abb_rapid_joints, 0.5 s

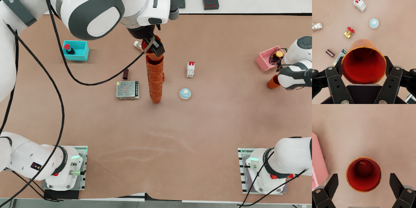R joints -13 4 0 -146 -37 153 102, 449 -663 98, 4 -31 -95, -99 -13 0, 88. L joints -23 -6 -28 -93 -3 102 1, 346 52 532, 15 -21 -97, -80 -60 0, 68. Camera -39 29 1061, 32 2 -95, 1 -100 -1
T_ROB_R: MoveAbsJ [-13.2,4.1,0.0,-146.2,-36.9,152.5,102.0], vmax, fine, tool0;
T_ROB_R: g_MoveTo 88.0;
T_ROB_L: MoveAbsJ [-22.8,-6.4,-27.9,-93.0,-3.3,101.9,1.1], vmax, fine, tool0;
T_ROB_L: g_MoveTo 68.4;

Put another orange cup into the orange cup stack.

T_ROB_R: MoveAbsJ [-13.3,5.7,-0.7,-146.0,-38.8,154.2,103.4], vmax, fine, tool0;
T_ROB_R: g_MoveTo 88.3;
T_ROB_L: MoveAbsJ [-22.8,-6.2,-28.0,-93.2,-3.1,102.2,1.0], vmax, fine, tool0;
T_ROB_L: g_MoveTo 28.3;
